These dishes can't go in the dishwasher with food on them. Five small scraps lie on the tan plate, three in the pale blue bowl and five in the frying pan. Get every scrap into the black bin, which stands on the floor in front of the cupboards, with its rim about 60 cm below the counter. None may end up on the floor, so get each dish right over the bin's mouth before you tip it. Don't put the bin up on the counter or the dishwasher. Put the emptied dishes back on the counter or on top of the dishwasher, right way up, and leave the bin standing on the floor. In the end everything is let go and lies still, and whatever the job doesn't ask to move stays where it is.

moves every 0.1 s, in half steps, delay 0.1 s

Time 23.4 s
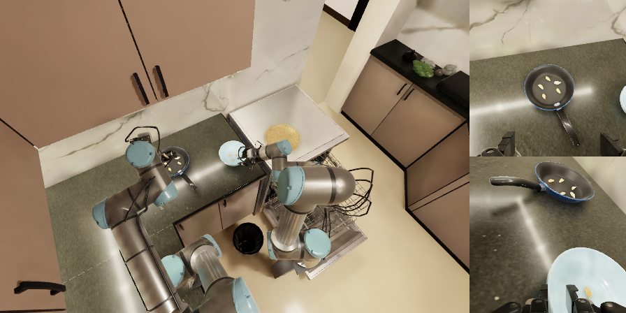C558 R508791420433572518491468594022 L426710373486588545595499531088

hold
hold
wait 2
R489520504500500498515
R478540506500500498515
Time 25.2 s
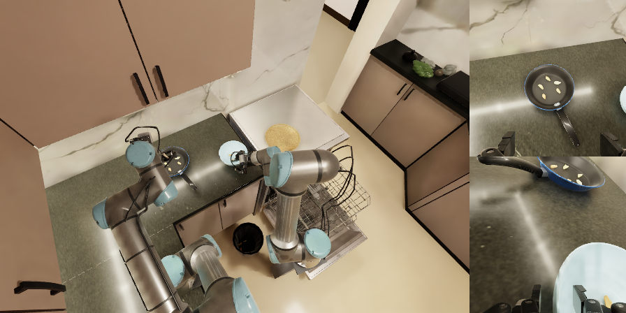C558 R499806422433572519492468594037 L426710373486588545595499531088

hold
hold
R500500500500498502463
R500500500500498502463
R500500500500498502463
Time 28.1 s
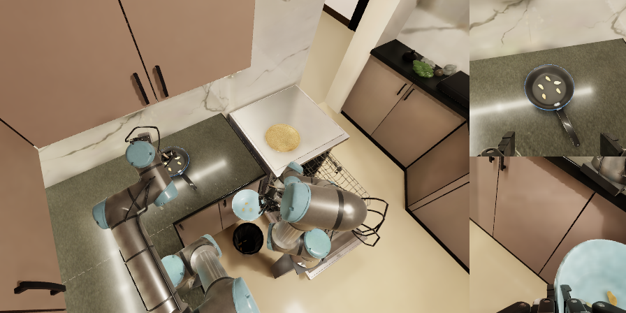C558 R537812349451571450414468539009 L426710373486588545595499531088

R518596471500480498492
R510564482500488498492
R504540489500492498492
R504522493
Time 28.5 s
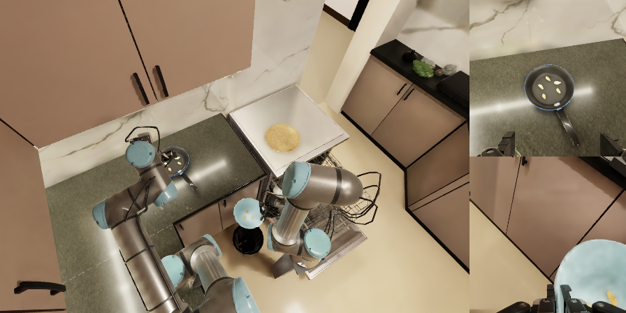C558 R540824345456572446411468531009 L426710373486588545595499531088

R501512494
R501506496
R501504496
hold
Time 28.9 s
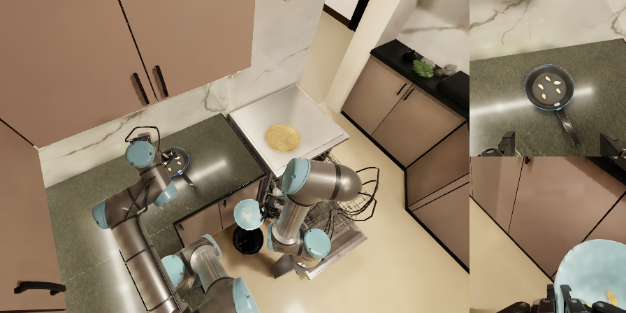C558 R540826345456572446410468530009 L426710373486588545595499531088

hold
hold
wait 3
R502518502500500492492
R505540503499498485492
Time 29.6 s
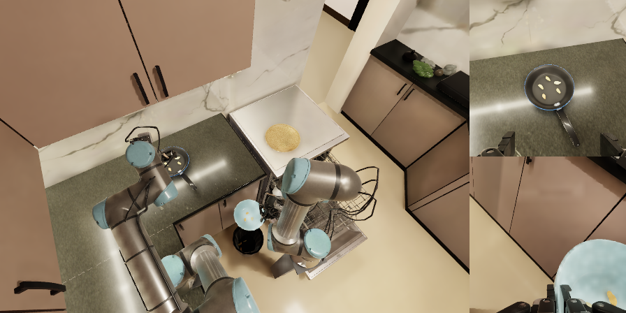C558 R540826344457572445410468529009 L426710373486588545595499531088

R509574508504496470492
R512604511509494459492
R517628514518494445492
R523642517527492434492
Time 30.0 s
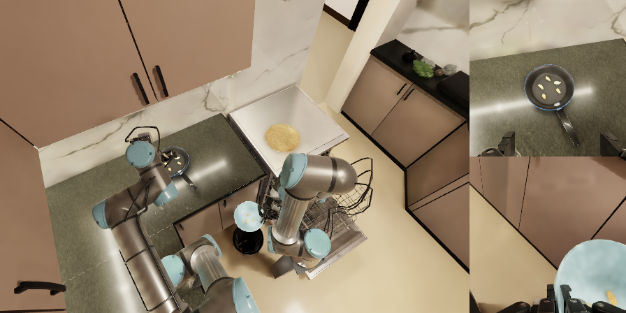C558 R541834345466577446406478527009 L426710373486588545595499531088

R527650518533492425492
R529650518538492420492
R531648517542492417492
R531646519545492416492
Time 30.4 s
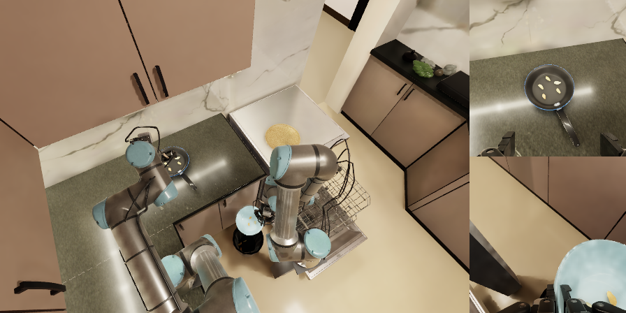C558 R544849346489587453403500523009 L426710373486588545595499531088

R531642517547492416492
R531638517547492416492
R528632514549492416492
R526626514549492416492
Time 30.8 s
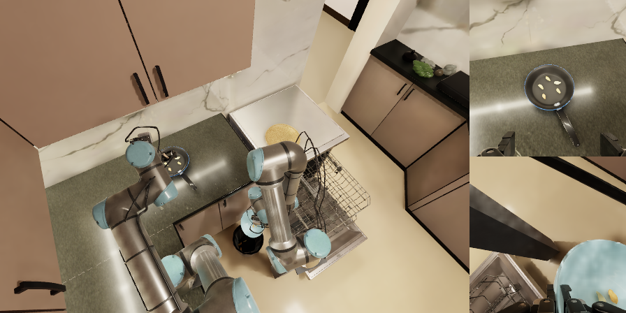C558 R548869348527592471409534523009 L426710373486588545595499531088

R518612512551492417492
R512602513551492417492
R500578508551492417492
R489560504550492419492
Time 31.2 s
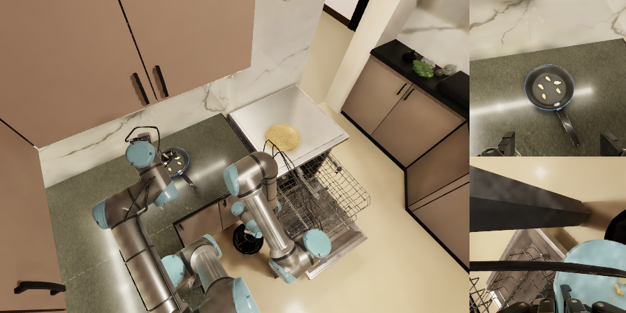C558 R551883350559580490425559530009 L426710373486588545595499531088

R476532497547490426492
R466510488543488434492
R460488485539486441492
R459474481536486448492
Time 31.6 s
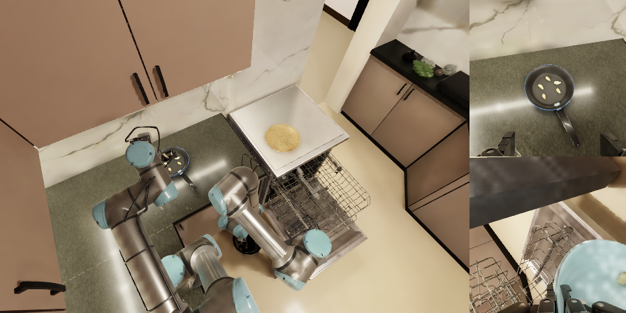C558 R549888349581558505445573541009 L426710373486588545595499531088

R461458479533488452492
R464448478530488455492
R469446481527490461492
R475444482524492464492
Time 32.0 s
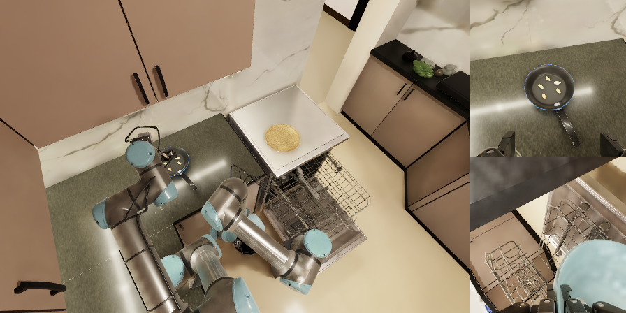C558 R544884347591538517459577549009 L426710373486588545595499531088

R482458488518494475492
R489472494512496484492
R495484497506498491492
R497494497
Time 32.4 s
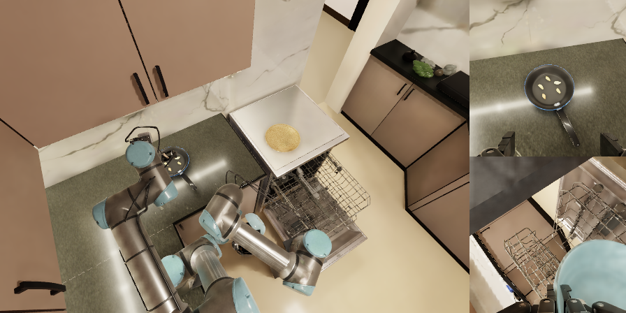C558 R542878345594526522466577554009 L426710373486588545595499531088

hold
hold
hold
hold
